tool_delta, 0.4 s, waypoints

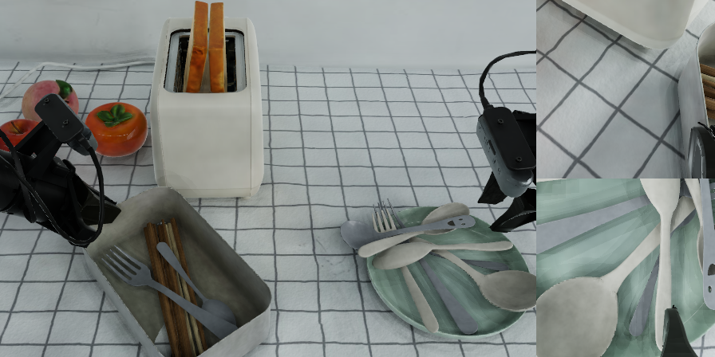R 259 435 422, -30 94 13, -11 -17 98, 30. L -173 464 438, 53 74 41, 62 -1 -78, 2. Camera 520, 2 68 73, 100 -2 0

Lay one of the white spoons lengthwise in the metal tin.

R495486551519500505501 L500500500500500500498
